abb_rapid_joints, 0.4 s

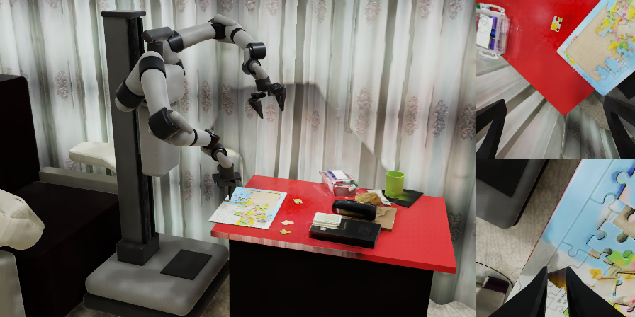R joints -49 38 -93 -119 -28 50 -57, 279 -35 36, 1 1 -100, 86 52 1, 16. L joints -103 51 -86 -108 100 62 12, 398 137 341, 31 -2 -95, -67 -71 -21, 89. Camera 914 -1656 830, -32 88 -34, 94 34 0
T_ROB_R: MoveAbsJ [-48.6,38.1,-92.5,-119.3,-28.2,49.5,-56.8], vmax, fine, tool0;
T_ROB_R: g_MoveTo 16.4;
T_ROB_L: MoveAbsJ [-102.6,51.1,-86.1,-108.0,100.5,62.5,11.9], vmax, fine, tool0;
T_ROB_L: g_MoveTo 89.2;

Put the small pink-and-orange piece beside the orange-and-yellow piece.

T_ROB_R: MoveAbsJ [-49.5,38.0,-92.3,-119.6,-27.3,50.3,-58.4], vmax, fine, tool0;
T_ROB_R: g_MoveTo 12.5;
